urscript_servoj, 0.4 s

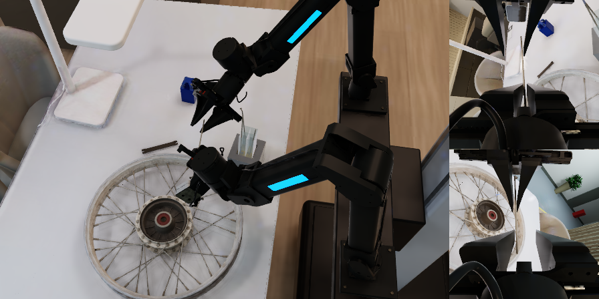R joints 19 102 49 24 -35 103, 399 -10 308, 49 78 -39, 64 -1 77, 26. L joints -15 100 45 22 31 -101, 399 53 289, 54 -68 -50, -67 1 -74, 1. Camera 246 607 1218, 8 -52 -85, -99 -15 0
servoj([0.3268, 1.7852, 0.8625, 0.4219, -0.6040, 1.8017]) # right
rq_move(177) # right
servoj([-0.2591, 1.7416, 0.7911, 0.3818, 0.5492, -1.7702]) # left
rq_move(252) # left

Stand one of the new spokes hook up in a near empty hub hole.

servoj([0.2320, 1.6371, 0.7715, 0.2716, -0.7114, 1.5500]) # right
rq_move(176) # right
servoj([-0.2119, 1.7165, 0.8091, 0.2812, 0.5445, -1.6908]) # left
rq_move(255) # left
